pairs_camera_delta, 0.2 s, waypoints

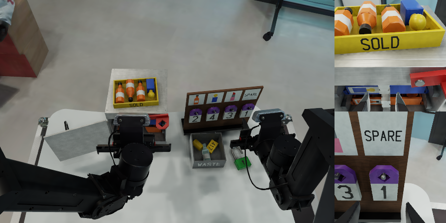R 242 29 794, -12 -64 76, 99 -10 8, 45. L -78 40 709, -1 -61 79, 100 -1 0, 26. Camera 780, 1 -58 -82

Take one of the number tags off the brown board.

R: position x=-1 y=+2 z=+1 rotation rx=-0.4 ry=+0.1 rz=-0.6 grip=+1 | L: position x=+0 y=+3 z=+3 rotation rx=-0.2 ry=-0.4 rz=+0.5
